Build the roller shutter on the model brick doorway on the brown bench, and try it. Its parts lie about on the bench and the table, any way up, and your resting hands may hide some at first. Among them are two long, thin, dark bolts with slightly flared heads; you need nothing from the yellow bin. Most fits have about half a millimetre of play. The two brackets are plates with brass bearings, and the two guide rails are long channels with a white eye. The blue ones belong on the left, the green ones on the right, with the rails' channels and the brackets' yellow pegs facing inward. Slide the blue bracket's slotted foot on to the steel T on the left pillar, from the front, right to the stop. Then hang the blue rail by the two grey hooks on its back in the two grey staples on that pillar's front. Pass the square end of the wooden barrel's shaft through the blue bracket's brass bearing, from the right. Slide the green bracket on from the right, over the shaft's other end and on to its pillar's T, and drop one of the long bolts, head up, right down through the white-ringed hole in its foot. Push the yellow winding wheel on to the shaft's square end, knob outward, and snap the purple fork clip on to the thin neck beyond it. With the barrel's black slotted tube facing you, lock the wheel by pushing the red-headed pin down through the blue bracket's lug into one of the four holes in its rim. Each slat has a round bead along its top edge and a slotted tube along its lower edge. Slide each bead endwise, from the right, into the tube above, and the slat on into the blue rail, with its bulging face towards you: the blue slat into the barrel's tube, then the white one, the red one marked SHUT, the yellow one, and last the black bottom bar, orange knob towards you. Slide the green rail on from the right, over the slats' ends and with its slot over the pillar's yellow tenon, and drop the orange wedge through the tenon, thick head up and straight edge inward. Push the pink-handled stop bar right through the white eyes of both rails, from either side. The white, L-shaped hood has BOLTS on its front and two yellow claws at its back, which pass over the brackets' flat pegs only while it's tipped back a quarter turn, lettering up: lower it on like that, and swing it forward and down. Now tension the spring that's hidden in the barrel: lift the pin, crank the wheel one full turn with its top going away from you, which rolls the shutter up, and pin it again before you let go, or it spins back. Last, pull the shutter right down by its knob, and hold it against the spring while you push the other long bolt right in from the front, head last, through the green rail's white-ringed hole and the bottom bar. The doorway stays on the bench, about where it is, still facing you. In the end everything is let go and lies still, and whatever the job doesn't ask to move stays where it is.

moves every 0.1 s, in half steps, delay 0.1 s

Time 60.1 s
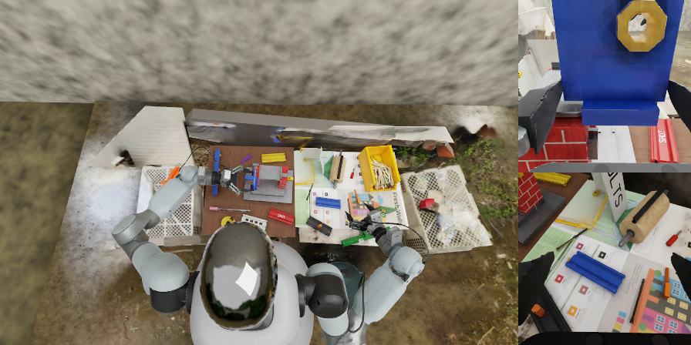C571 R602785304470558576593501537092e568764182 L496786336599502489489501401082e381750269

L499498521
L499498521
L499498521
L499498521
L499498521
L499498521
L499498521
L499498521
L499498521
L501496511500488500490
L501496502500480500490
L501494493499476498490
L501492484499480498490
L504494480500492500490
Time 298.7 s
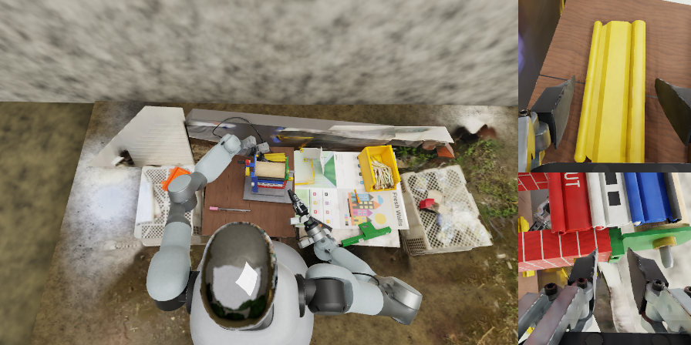C571 R535795326451487586514401493024e616741213 L519833384569572507514496401065e428742305

L500498504500500500489
L499498503
L498498505
L498496505
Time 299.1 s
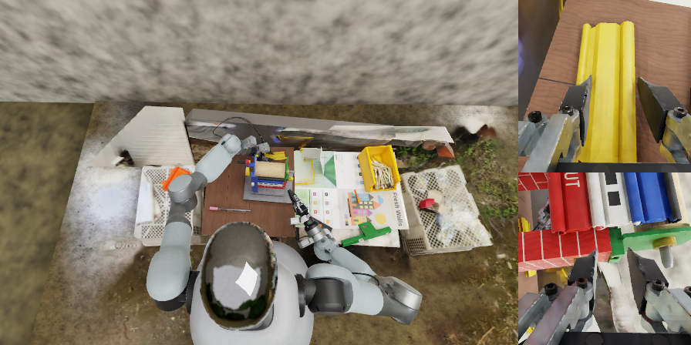C571 R535795326451487586514401493024e616741213 L520833384569572506513496401037e429742306

L498496505
L498496505
L500496504
L499496503
L499496503
L498498505
L496498506
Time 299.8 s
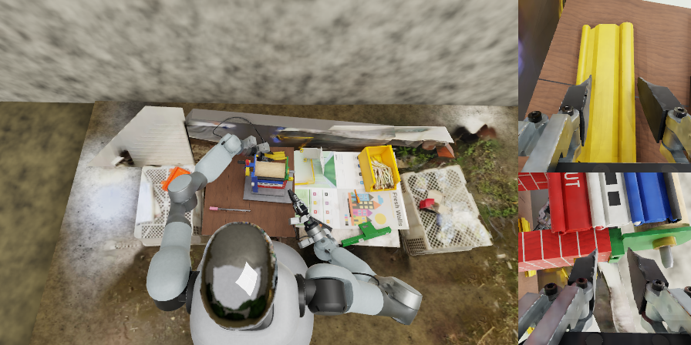C571 R535795326451487586514401493024e616741213 L520832384569572506513496401037e429742306

L498498505
L499496503
L499496503
L500496504
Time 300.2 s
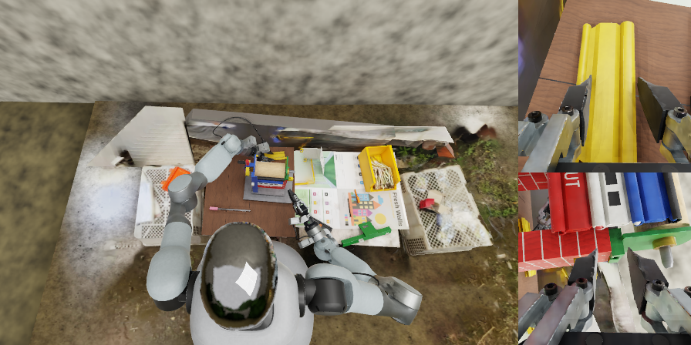C571 R535795326451487586514401493024e616741213 L520832384569572506513496401037e429742306

L498498505
L498498505
L498498505
L498496505
L499496503
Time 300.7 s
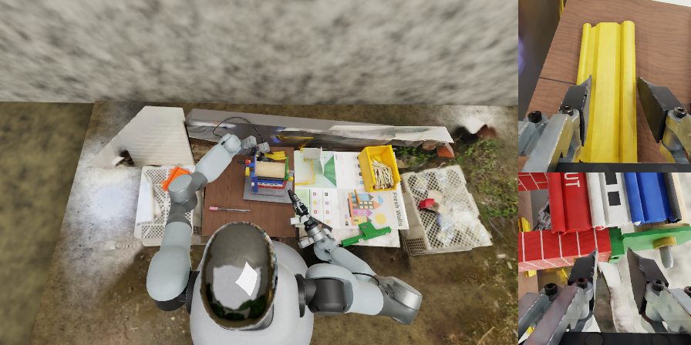C571 R535795326451487586514401493024e616741213 L519833385569572507514496401037e429742306

L499496503500498500536
L497496504500498500536
L497498504502500499527
L500498504502500499510
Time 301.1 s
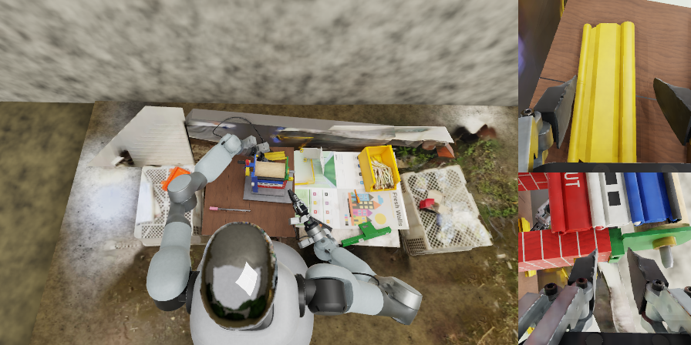C571 R535795326451487586514401493024e616741213 L519832385569572507514496401067e428741306

hold
hold
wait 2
L494496501
L491490500
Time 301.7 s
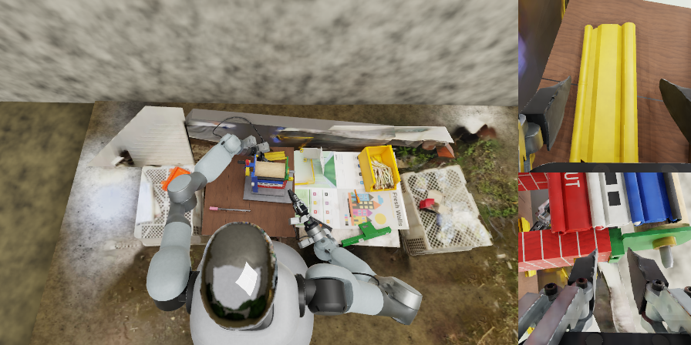C571 R535795326451487586514401493024e616741213 L519832385569572507514496401072e428741306

L482482500
L479474499
L457448498
L436426495
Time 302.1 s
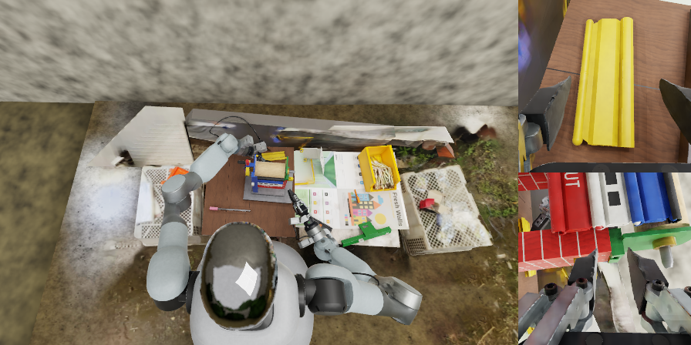C571 R535795326451487586514401493024e616741213 L515829384569572507514496401072e422740305

L457444498
L496474497
L517494490
L505498496
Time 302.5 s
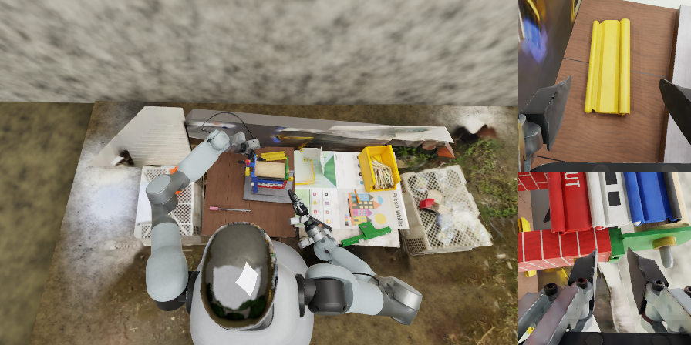C571 R535795326451487586514401493024e616741213 L508821384569572508514497401072e411737304

hold
hold
L516522501498498501500
L529540504498496501500
L534546502498496501500
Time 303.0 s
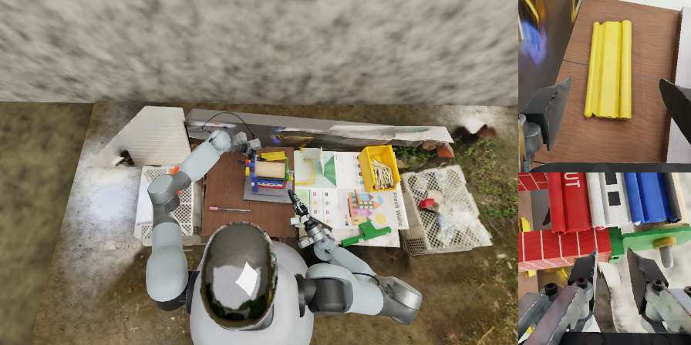C571 R535795326451487586514401493024e616741213 L510823385569572508515497401072e414738304

L520540504498494501500
L512530507
L508518503
L508514503
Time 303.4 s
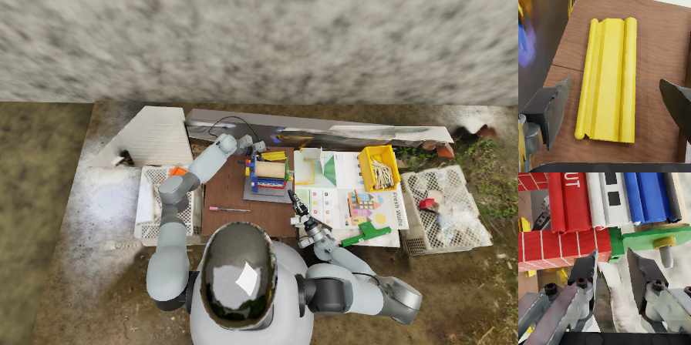C571 R535795326451487586514401493024e616741213 L515829385569572509517496402072e421741305

L506514504
L510516502
L509514500
L507514501
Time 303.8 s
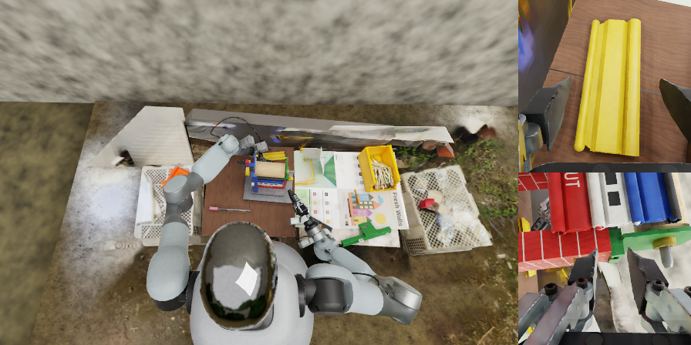C571 R535795326451487586514401493024e616741213 L517831386569572509518496402072e425742305

L507514501
L506512499
L502508499
L497506499
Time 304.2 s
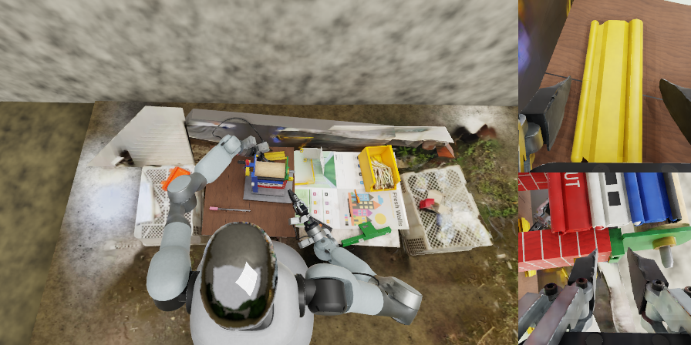C571 R535795326451487586514401493024e616741213 L519833386569572509518496402072e428742305

hold
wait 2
L500502500
L500502500
L501502502498500501465
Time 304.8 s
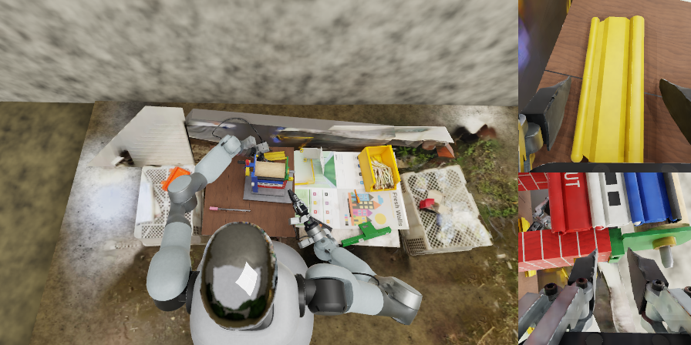C571 R535795326451487586514401493024e616741213 L519834386569572509518496402072e428742305

L500500500498500501465
L501498502501498502473
L499498503501498502487
L500498500500500500487
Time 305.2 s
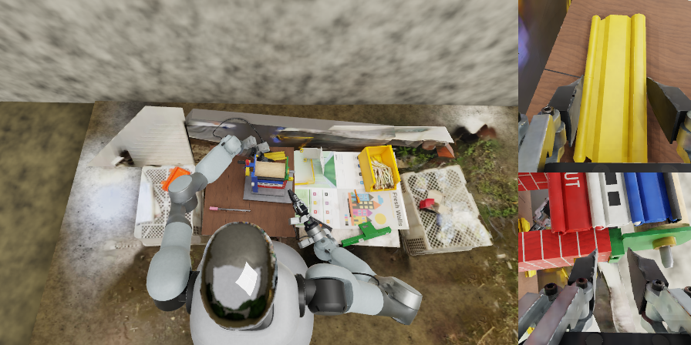C571 R535795326451487586514401493024e616741213 L519834386568573509518495402051e429742305

L500498500500502500487
hold
hold
hold
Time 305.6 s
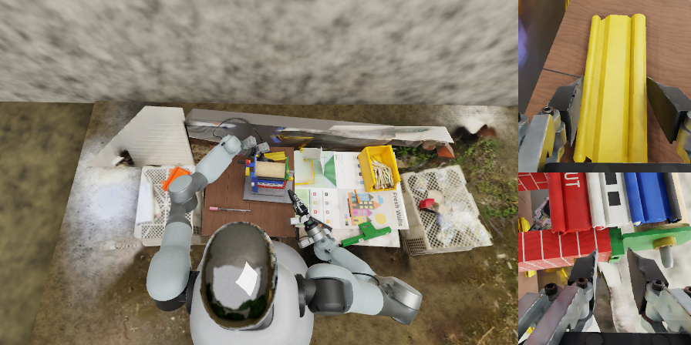C571 R535795326451487586514401493024e616741213 L519834386568573509518495402051e428742305

hold
R510492489506494493500 L501472502
R522486476513488485500 L501446502
R536482463519482474500 L512406501509504496490
R540480457520478468500 L522384496513508494490
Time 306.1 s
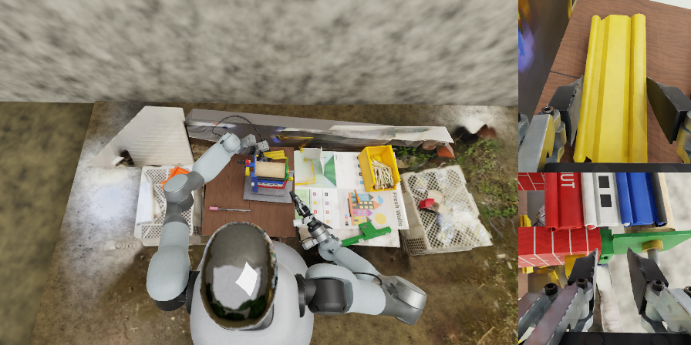C571 R537792323444485582508401487024e619736214 L518828386567573509518496402051e423740306

R541480461522476467500 L533370487518512492490
R537482465522476467500 L539366484524514491490
R532484470522476467500 L536370479526516490490
R530482475522476467500 L535372477527516492490e456486490
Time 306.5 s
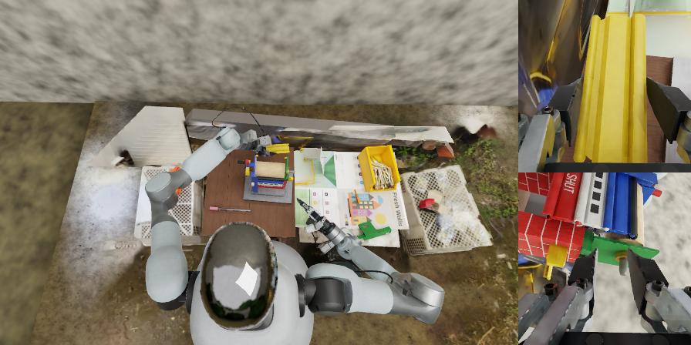C571 R543788314428488568489405471024e626723217 L522804385572568514511509401051e411734305

R526486481521474466500 L532372474529514491490e458490486
R524488484521474466500 L533370467528514489490
R522488490520474468500 L524376458529514491490
R517492490520474468500 L521372455531512490490
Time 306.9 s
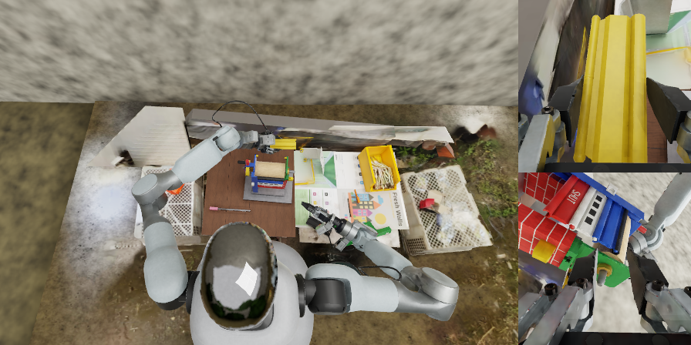C571 R547786309414498551475415453024e629712221 L527779380577561520503529404051e402730303

R513494494520474468500 L511384439532514489490
R512494497520474468500 L505392427534514488490
R510496502520474468500 L505412407533514487490e443510454
R508498503520474468500 L509432387532516487490e447520448
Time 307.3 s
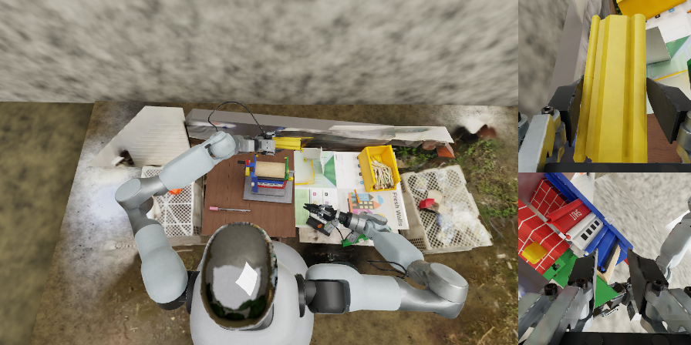C571 R549785306407513534468430436024e631705224 L528756369582549527498551414051e391727298

R504494503520474468500 L510466371531516490490
R503494501518476467500 L511480367531516490490
R507480481520486466500 L511512362529516491490
R511470462521494466500 L511530367530516493490
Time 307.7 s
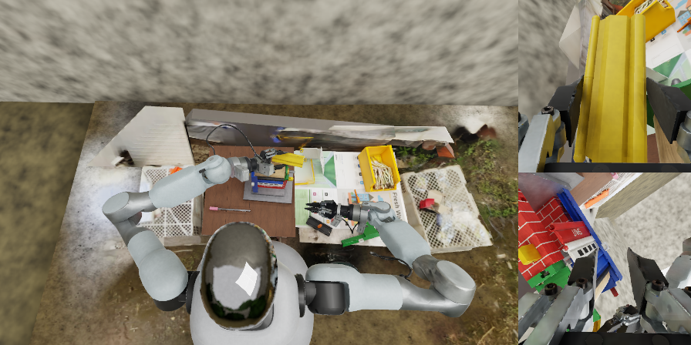C571 R550786306407529520466445423024e631701225 L529750349588538529495568427051e381730288

R514458423517504466500 L510558380528516494490
R517446399517514470500e432264539 L512574393530514493490e486546442
R508466423506510484500e450364517 L509590401528512494490e493550443
R494492463 L509588401528512494490
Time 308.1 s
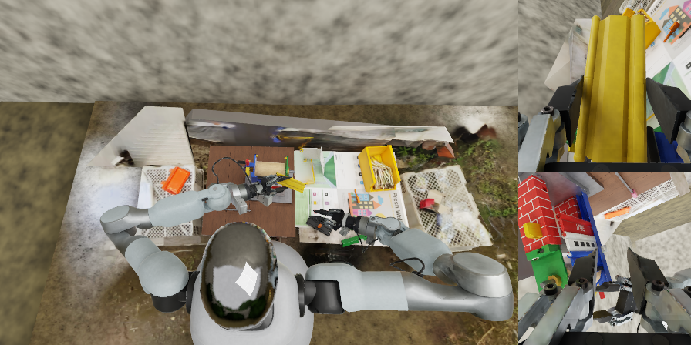C571 R555776294418548531451470418024e624660231 L532762323593525528492586450051e376737276

R495498498 L505580416524510495490
L501574427520510495490
Re504512471 L502554448515508495490
Re506514466 L500544462510504498490
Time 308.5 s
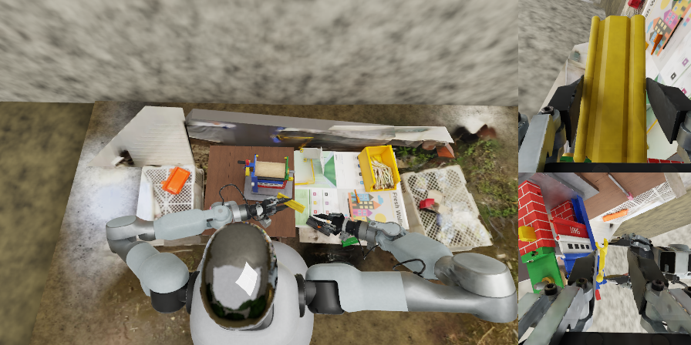C571 R555776291419549531451470418024e623657230 L533777306596516524492594467051e376743269

L500518482506502499490
L499508494
hold
hold
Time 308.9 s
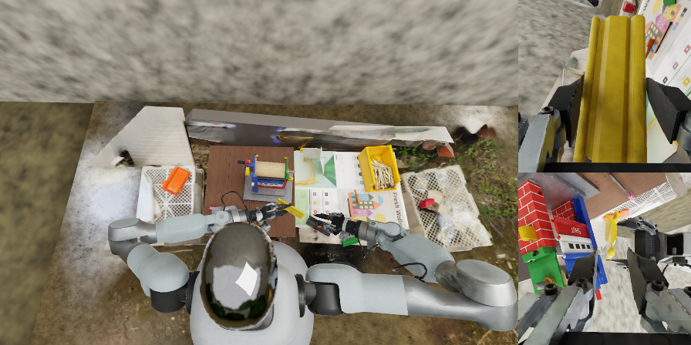C571 R555776292419548532450470419024e624659227 L533781302596515523492595471051e376745268

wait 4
R483512506500498500500
R468520511
R462516513499496503500
R471512509
R478510510
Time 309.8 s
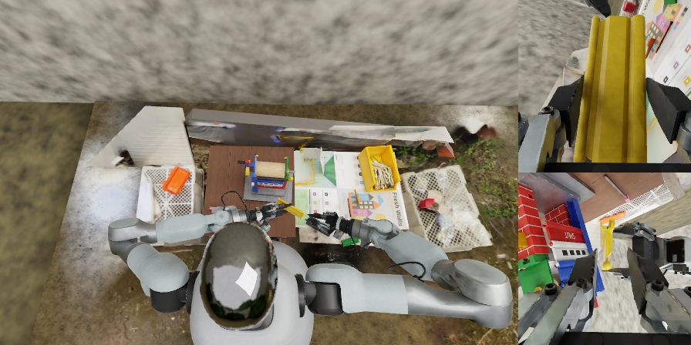C571 R549779293418548529452469418024e626664227 L533781303596515523492595471051e376745268

R490508507
R489506505
R489508505e506520493
R489506505e506520493
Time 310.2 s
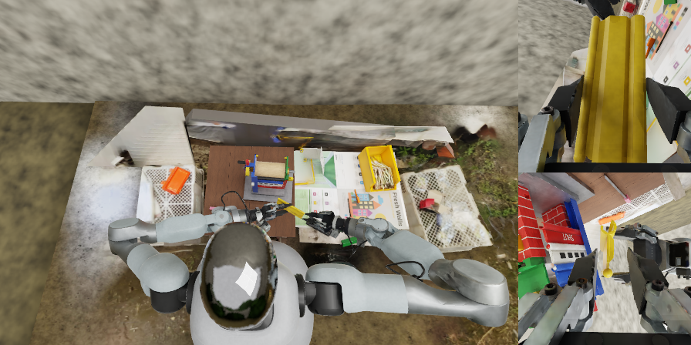C571 R546781294417548529453469418024e627668227 L533781303596515523492595471051e376745268

R492504506
R492504506
R492504506
R492502506
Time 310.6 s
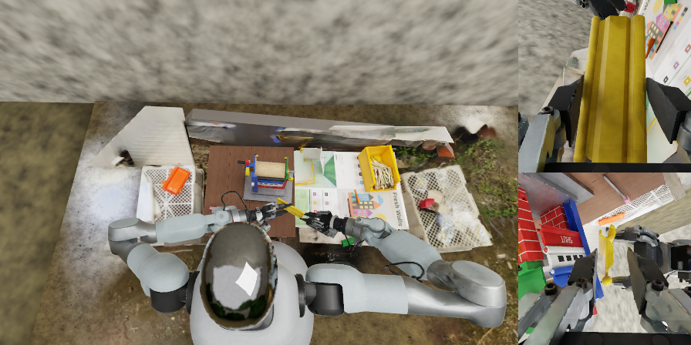C571 R544782294417548529453468418024e628671226 L533781303596515523492595471051e376745268

R495502504
R497500504500500500476
R500500504500500500476
R500498504500500500484
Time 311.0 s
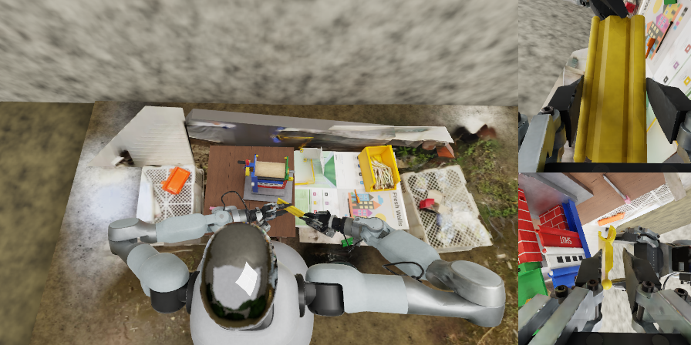C571 R543783295417548529453468418011e628672226 L533781302596515523492595471051e376745268

R498498501501500502495
R498498501501500502495
R498498501500500500495
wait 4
L500500500500500500514
L500500500500500500514
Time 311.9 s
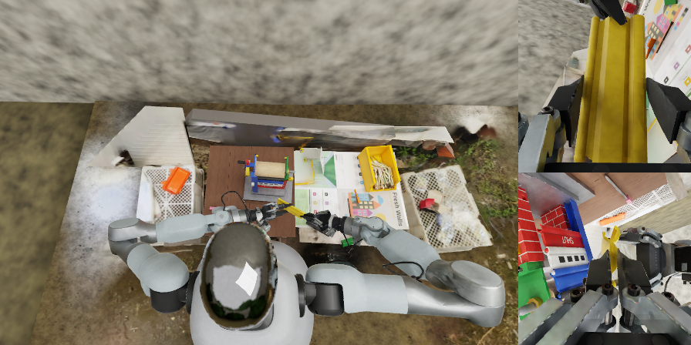C571 R543783295418549529452469418006e628672226 L533781302596515523492595471051e376745268

L500500500500500500511
R504500503 L500500500500500500505
R504502503
hold
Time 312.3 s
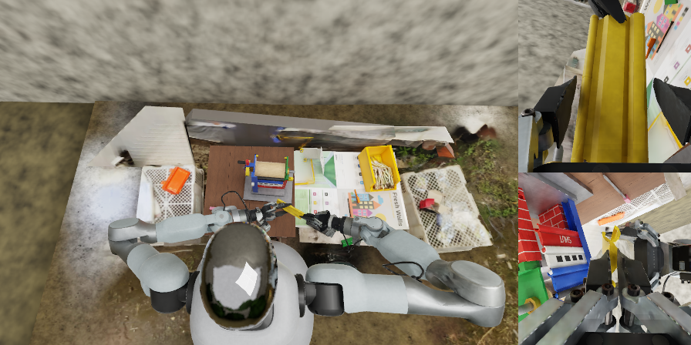C571 R543782295417548529453468418006e628672226 L532781303596515523492595471063e376744268

hold
L495500498
L489498496
L477496493
L470494488
L448492483
L429490476
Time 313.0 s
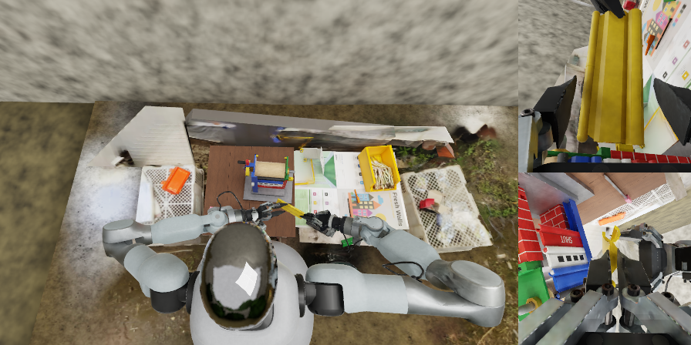C571 R543782295417548529453468418006e628672226 L528780303596515524492596471063e373742266

L452494483
L488498488
L504496489
L503498492
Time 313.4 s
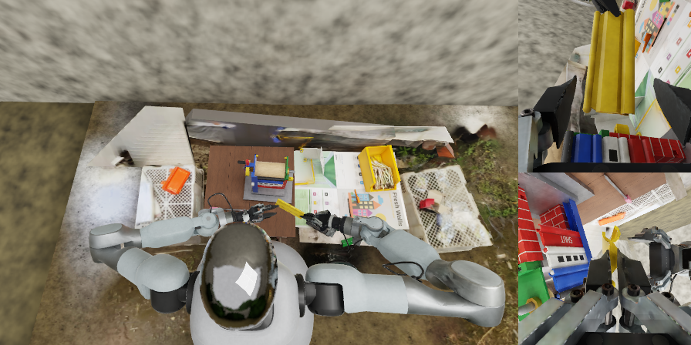C571 R543782295417548529453468418006e628672226 L519779300596515524492596471063e367735261

L503498492
L501500493
L502500495
L502500495
L502500495
L502500495
L502500495
L500500496
L500500496
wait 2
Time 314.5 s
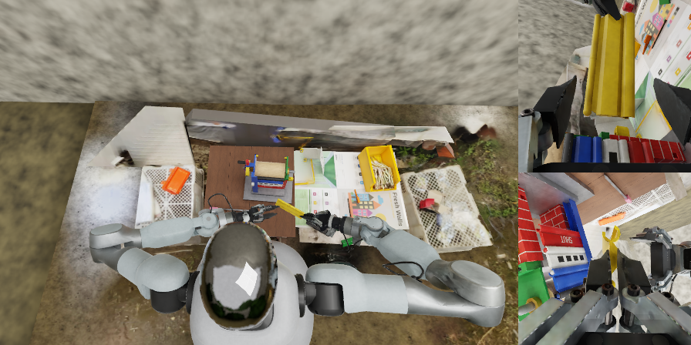C571 R543783295417548529453468418006e629673226 L519779300596515523492595471063e367735261

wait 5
R512514516506494499495
R522530534514488496495
R536546558520482495495
R542554571523478493495
R550560583527480492495
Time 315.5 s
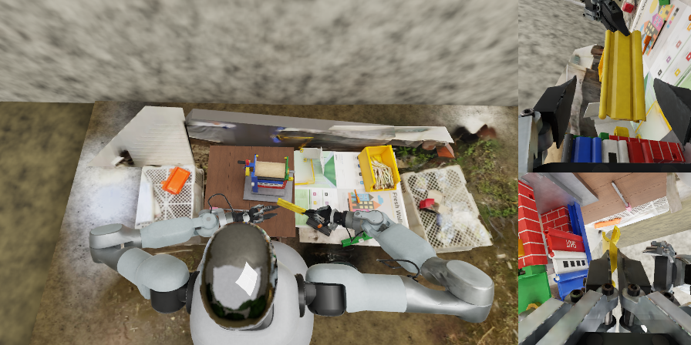C571 R547790302415548524463478410006e631686226 L519779300596515523492595471063e367735261

R552560584527480492495
R551558584525480493495
R551556584526480494495
R546556584528480494495
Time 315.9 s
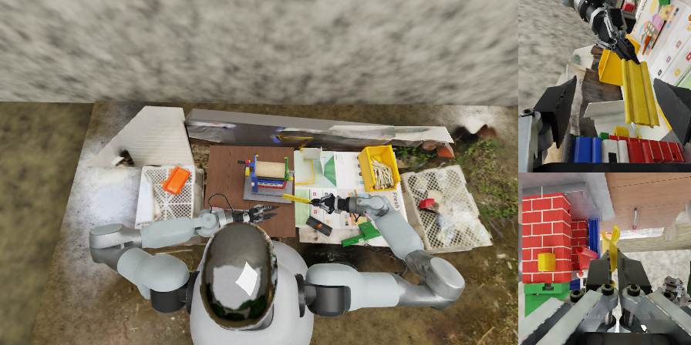C571 R555802315414548517479497402006e629712229 L519779300596515523492595471063e367735261

R546558584525482493495
R519534560515490495495e467576538
R493516537508498498495e479542516
R483504517
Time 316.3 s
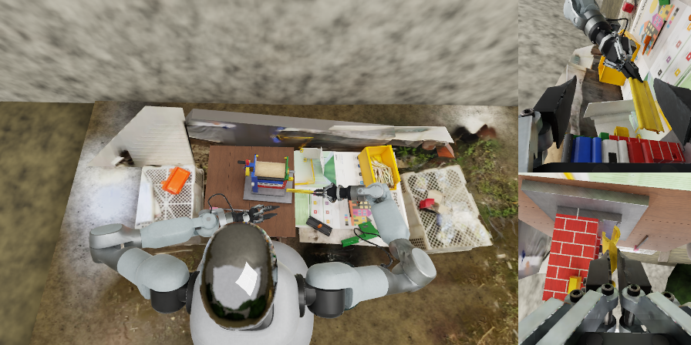C571 R561811328414550514490512401006e623731237 L519779300596515523492595471063e367735261

R486504509502498499495
R494500505
R496500502
hold
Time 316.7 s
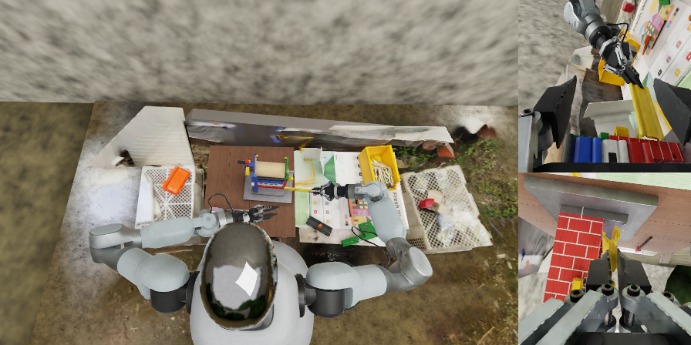C571 R559812330414550515491514401006e622733238 L519779300596515523492595471063e367735261

hold
R494500501
R487500501
R486498502500498500495
R485496501
R487498500
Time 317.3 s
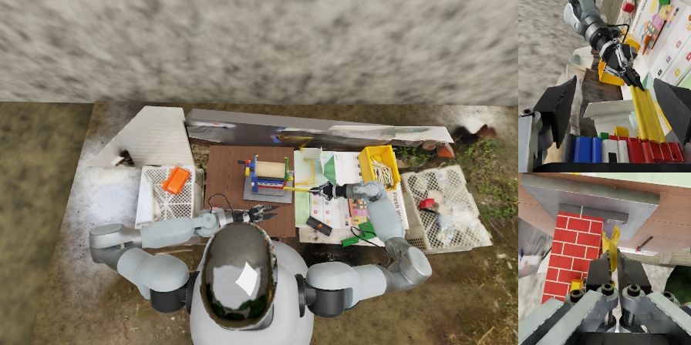C571 R557812330414550514491514401006e622733238 L519779300596515523492595471063e367735261

R487498500
R487500500
R487500500
R491500500
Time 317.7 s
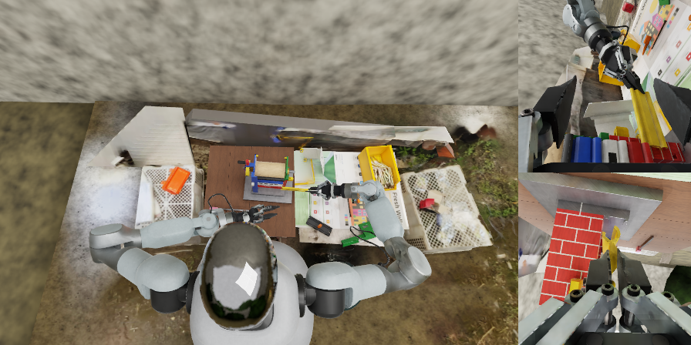C571 R554812330414550514492514401006e622734238 L519779300596515523492595471063e367735261

R491500500
R489500501
R488498499
R493498499
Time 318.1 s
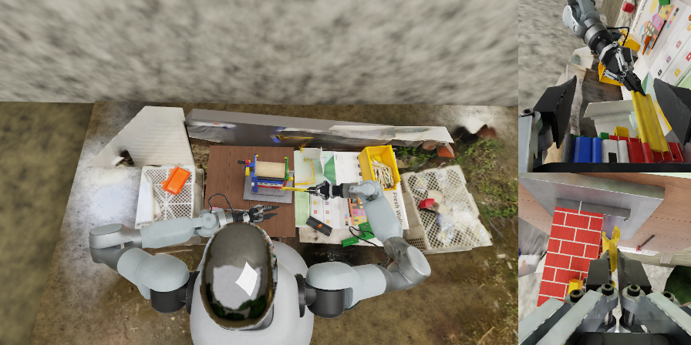C571 R553812330414550514492514401006e621734238 L519779300596515523492595471063e367735261

hold
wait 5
R474500501496498500495
R449502504492498502495
R431498504492498502495
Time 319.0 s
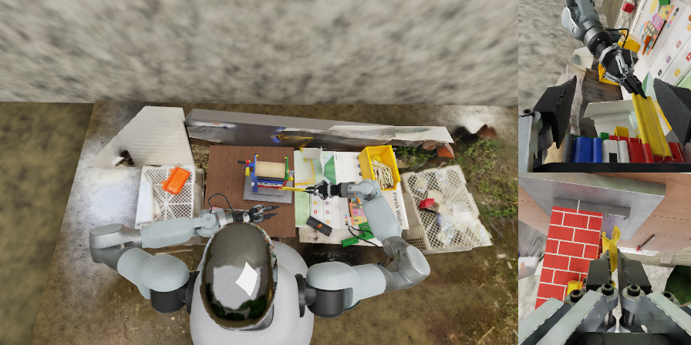C571 R550812331415550513492511401006e621735239 L519779300596515523492595471063e367735261

R432500501492500502495
R433498503492498502495
R436500501492498502495
R459498502e497500517
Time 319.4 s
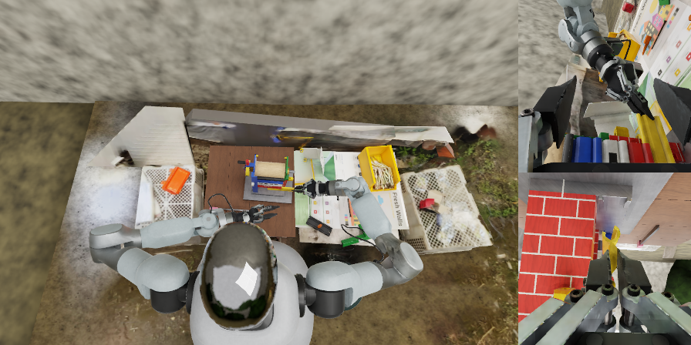C571 R536813331414550509492505400006e618738242 L519779300596515523492595471063e367735261

R467500500496500502495e501496515
R471500500
R470498501496500500495
R478500499
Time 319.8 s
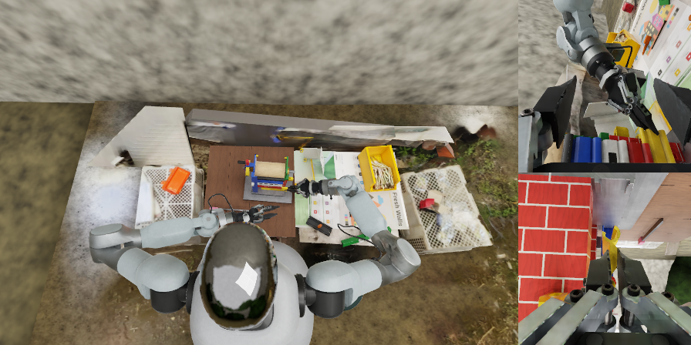C571 R530813332414550508492502400006e618739245 L519779300596515523492595471063e367735261

R481498502
R483500501
R483500501
R491500500e503490512
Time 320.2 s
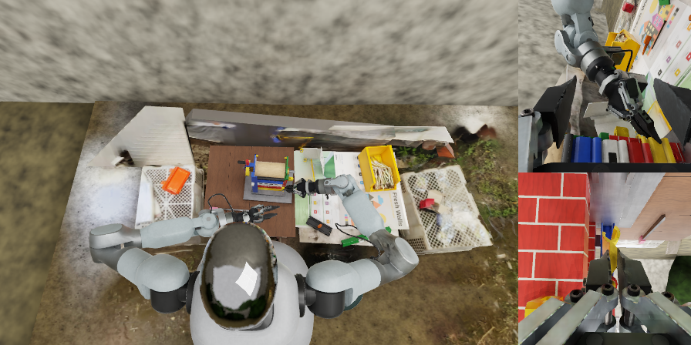C571 R526812332414550507492501400006e617740246 L519779300596515523492595471063e367735261

R492500502e506488513
R494500501
R489498501
R489500501
